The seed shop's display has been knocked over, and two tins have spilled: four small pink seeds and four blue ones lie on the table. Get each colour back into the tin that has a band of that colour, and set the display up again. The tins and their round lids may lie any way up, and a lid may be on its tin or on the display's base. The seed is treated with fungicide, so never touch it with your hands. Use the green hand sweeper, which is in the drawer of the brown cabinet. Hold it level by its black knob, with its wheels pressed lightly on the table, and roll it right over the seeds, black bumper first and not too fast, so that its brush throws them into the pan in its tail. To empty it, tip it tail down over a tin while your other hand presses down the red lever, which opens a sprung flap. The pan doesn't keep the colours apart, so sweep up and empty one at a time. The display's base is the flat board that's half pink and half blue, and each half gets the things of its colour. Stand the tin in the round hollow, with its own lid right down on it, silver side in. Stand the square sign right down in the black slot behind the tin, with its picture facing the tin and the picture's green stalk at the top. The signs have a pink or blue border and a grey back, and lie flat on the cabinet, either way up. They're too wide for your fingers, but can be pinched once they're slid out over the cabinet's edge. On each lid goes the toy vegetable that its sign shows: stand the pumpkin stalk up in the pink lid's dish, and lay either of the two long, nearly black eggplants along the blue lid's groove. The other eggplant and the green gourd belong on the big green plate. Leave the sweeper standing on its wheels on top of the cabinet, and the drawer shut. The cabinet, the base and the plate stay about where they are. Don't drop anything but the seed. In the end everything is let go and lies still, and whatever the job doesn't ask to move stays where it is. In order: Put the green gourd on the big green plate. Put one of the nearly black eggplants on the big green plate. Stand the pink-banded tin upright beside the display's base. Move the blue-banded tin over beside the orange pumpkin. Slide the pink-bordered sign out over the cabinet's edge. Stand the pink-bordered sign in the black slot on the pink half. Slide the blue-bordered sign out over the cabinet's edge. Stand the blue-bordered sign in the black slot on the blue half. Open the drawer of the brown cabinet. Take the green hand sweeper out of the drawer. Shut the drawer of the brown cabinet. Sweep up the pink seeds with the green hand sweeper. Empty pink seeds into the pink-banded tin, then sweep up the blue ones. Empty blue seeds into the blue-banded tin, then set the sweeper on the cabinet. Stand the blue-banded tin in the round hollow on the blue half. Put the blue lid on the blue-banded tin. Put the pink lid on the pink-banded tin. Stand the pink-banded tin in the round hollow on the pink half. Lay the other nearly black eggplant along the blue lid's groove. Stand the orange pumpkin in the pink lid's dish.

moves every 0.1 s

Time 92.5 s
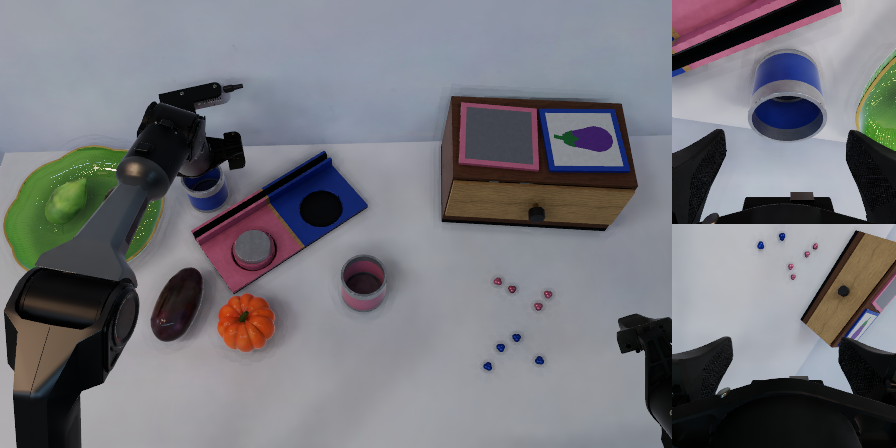C561 R584669297511573567459442570098 L443697383492591541403502475093

hold
L500507500
L500513500
L500521501
L501527503
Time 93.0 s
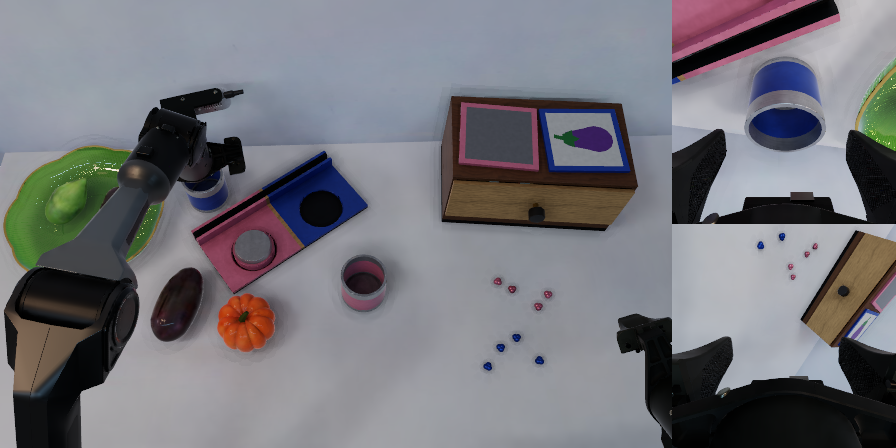C561 R584669297511573567459442570098 L443700382491591541403502475093

L501527503
L501524502
L500516502
L500509502
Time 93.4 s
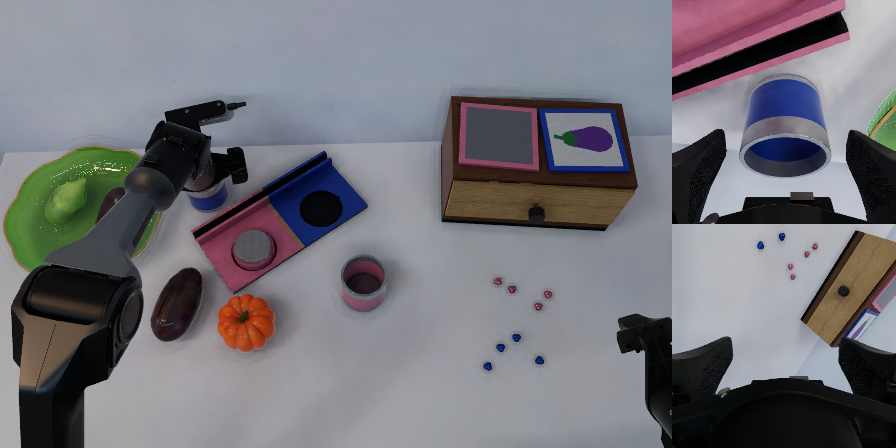C561 R584669297511573567459442570098 L443705382491591541403502475093

L500506502501500500460
L501506502501500500460
L501505502501500500471
L501505502501499500485
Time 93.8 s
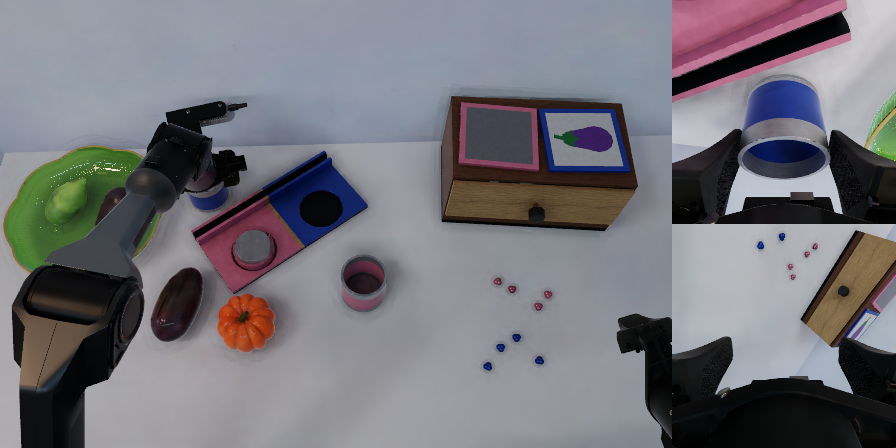C561 R584669297511573567459442570098 L443706382491591541403502475066

L501504502501499500485
L500504501500500500485
L500504500
L500504500
L501504500
L500504500
L500503500
L500503500
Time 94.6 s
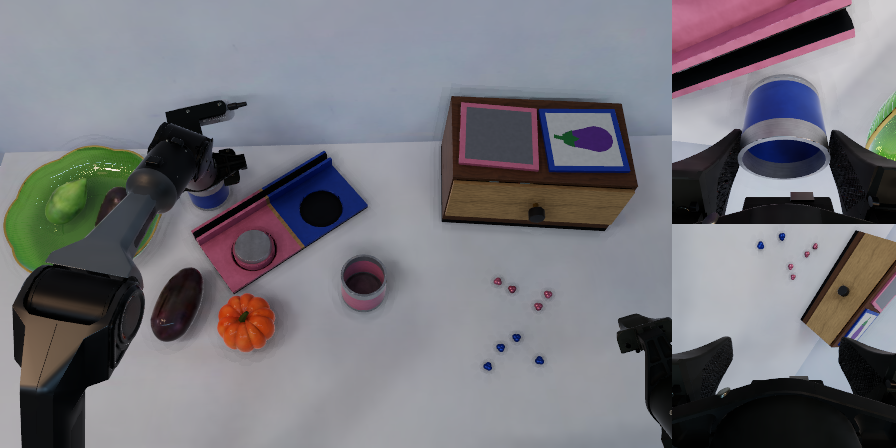C561 R584669297511573567459442570098 L443706383491590542403502475066

L501503500
L500503499
L500503499
L500503499
L500502499
L500502499
L500502499
L500502499
L499502499
L499502499
L500502499
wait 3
L499498499
L499495499
L499487499
L500478499
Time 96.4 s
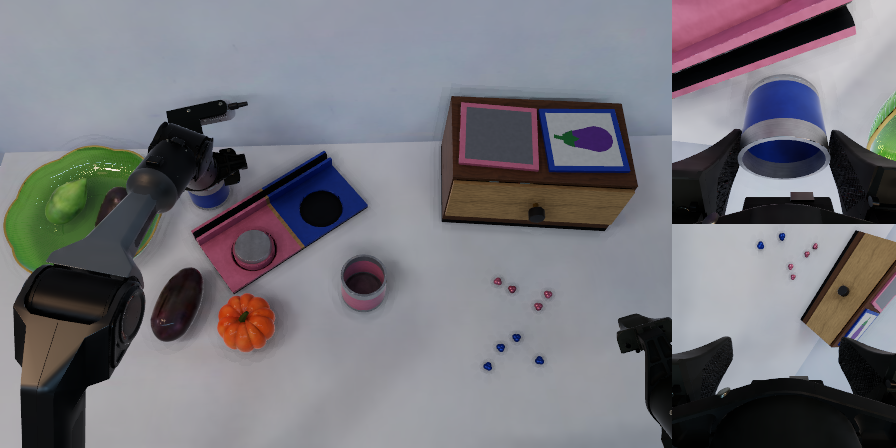C561 R584669297511573567459442570098 L443706383491590542403502476066

L502467496501500499490
L504455493502500499490
L513446484505503499490
L521437477508505499490
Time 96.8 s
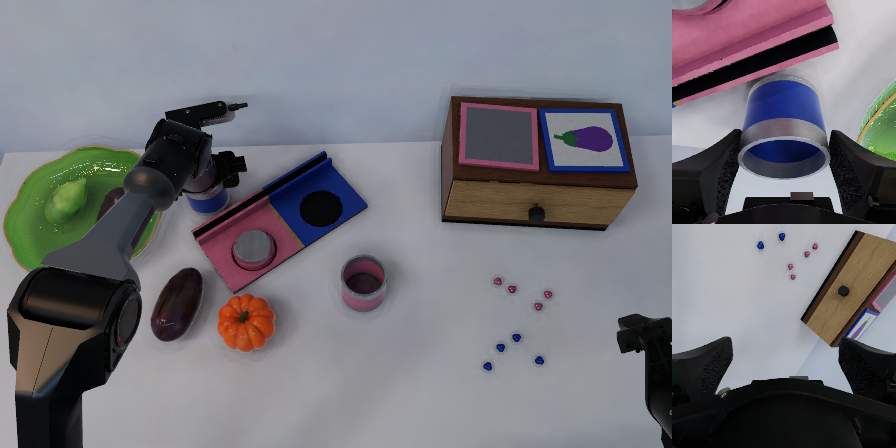C561 R584669297511573567459442570098 L444702378491592538403500476066

L533437465508509499490
L542442458508511499490
L549451449506514498490
L550458446506514498490
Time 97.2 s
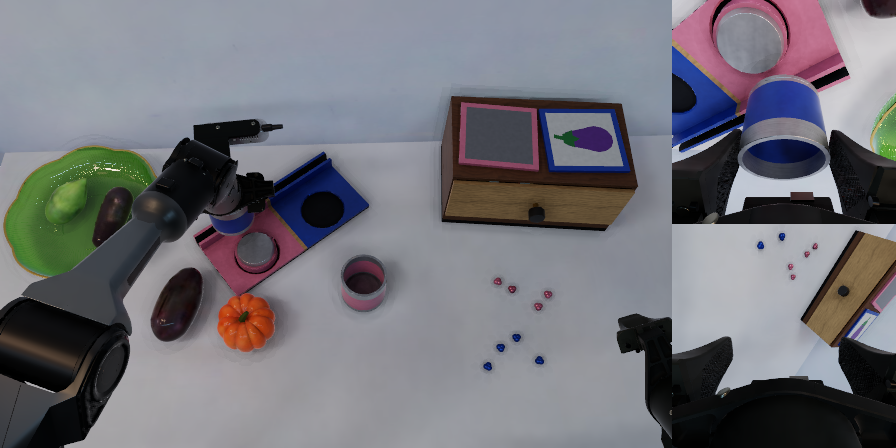C561 R584669297511573567459442570098 L458693362496592539400500491066

L548464445506515498490
L547467445506516497490
L545472444506517496490
L544475443506518495490
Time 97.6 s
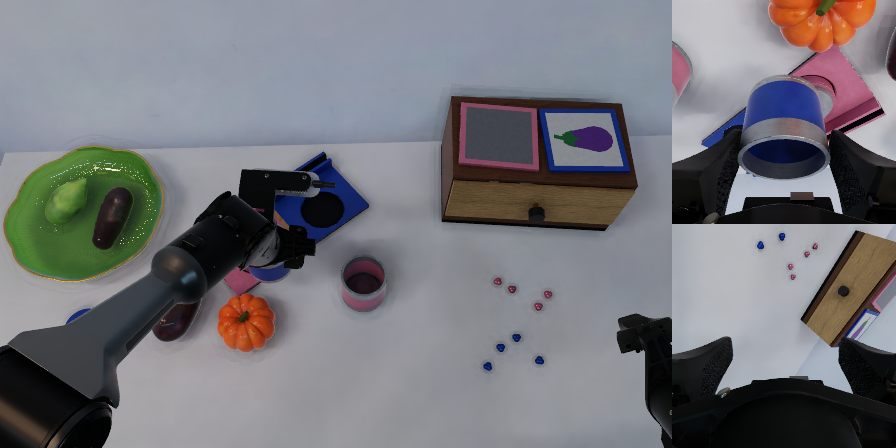C561 R584669297511573567459442570098 L474691342504592538401500510066

L542482442505519495490
L540488441505520495490
L534498443505520496490
L529505445505521496490
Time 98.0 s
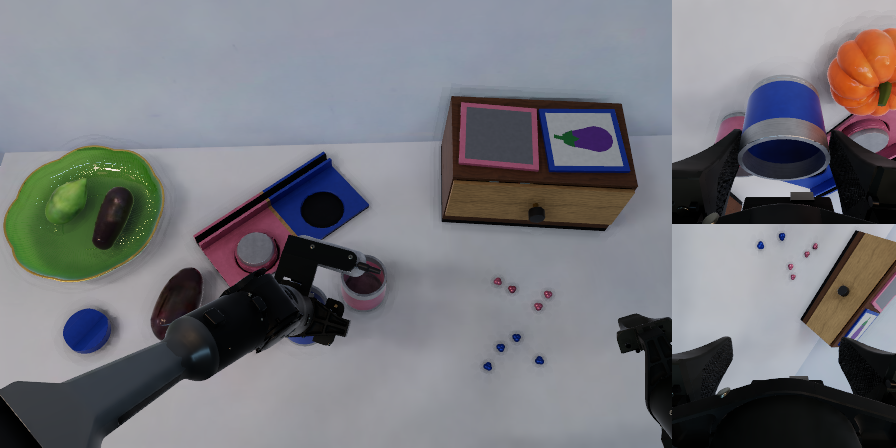C561 R584669297511573567459442570098 L486696320513593534406500534066

L522509457505518496490
L517511468505516495490
L513508485505510494490
L510507497505505494490
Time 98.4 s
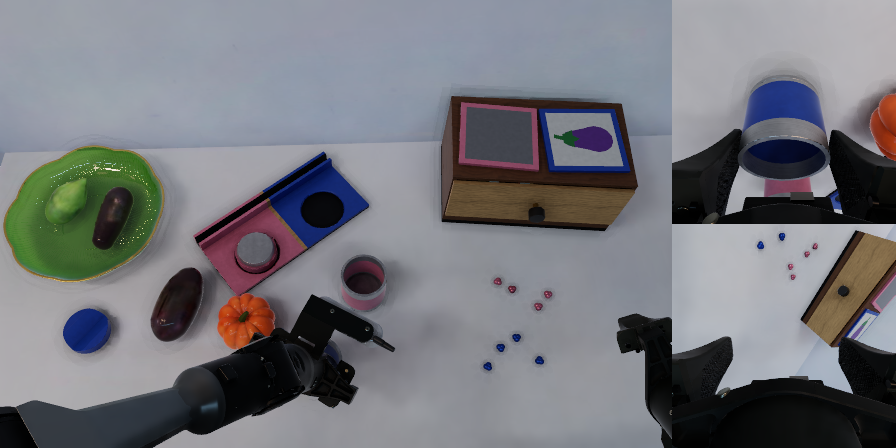C561 R584669297511573567459442570098 L489705308519593532413500550066

L509503504505502495490
L507500505504500495490
L503501503502500497490
L501503501
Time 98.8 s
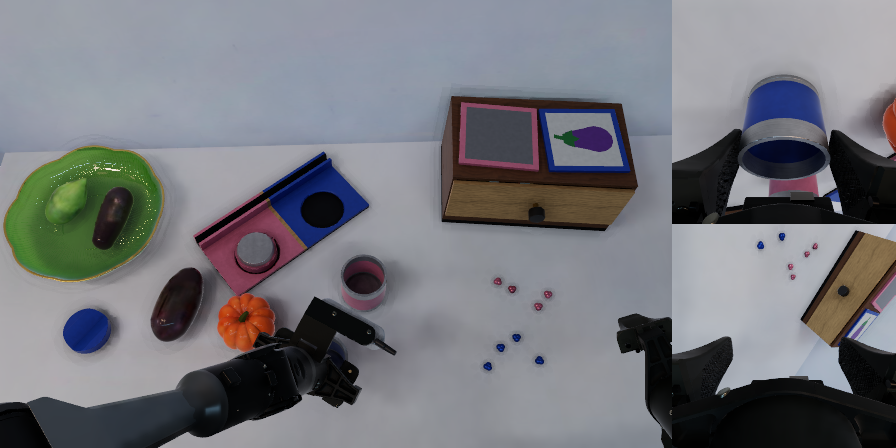C561 R584669297511573567459442570098 L491706310523591535414502552066

L501503500
L500502500
L499502499500498500534
L498502499500499500534
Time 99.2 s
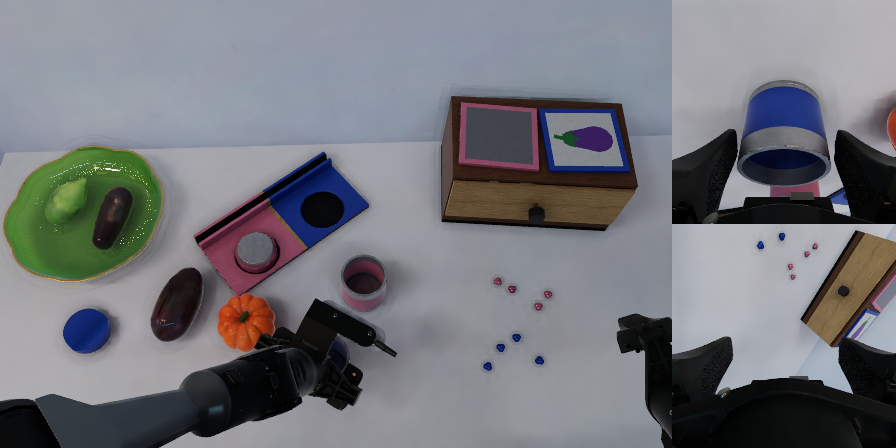C561 R584669297511573567459442570098 L491708309522591535414501551085

L499499500500499500523
L503490503502499498505
L504489504502499497500
L504490504502499497500
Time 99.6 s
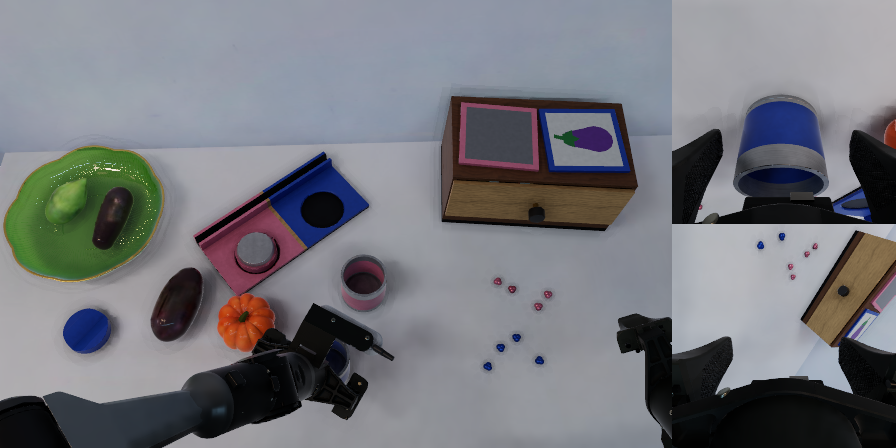C561 R584669297511573567459442570098 L490709308521592534414501551098

L503491504
L503494503
L501497502
hold
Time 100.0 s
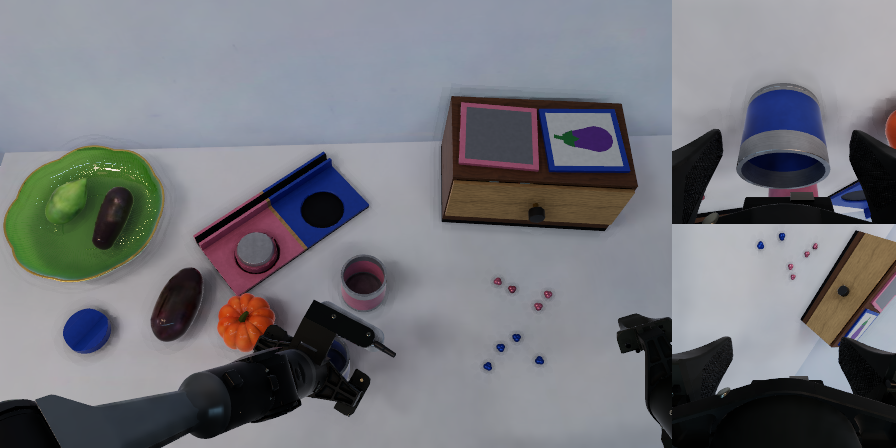C561 R584669297511573567459442570098 L491708309523591535414502551098

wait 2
R498499507498500502500 L499493499
R496498514497500504500 L499485498
R492496532494501507494 L497472496
R488495548492503511494 L495464494
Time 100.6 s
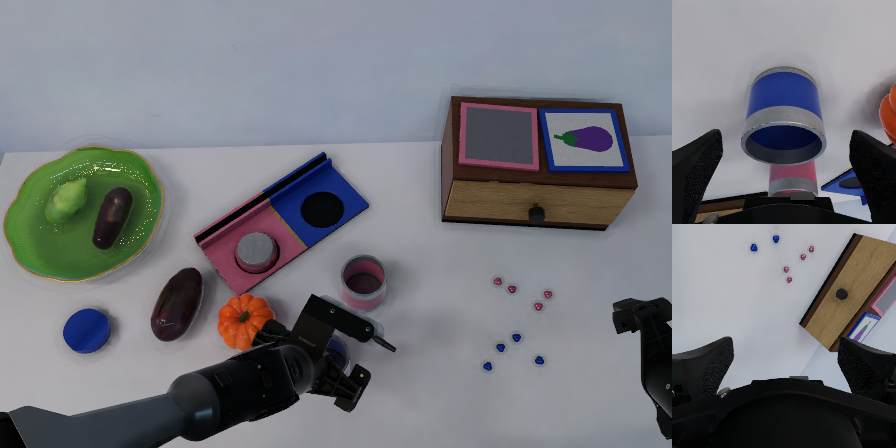C561 R583668303508577563461444573095 L492701309524590537414503550098

R485495564491505513474 L491462494498497500500
R483496572491507513477 L488464495497495498500
R482497575493508512466 L470469494495485493500
R481499575494508511476 L453472494492476490500
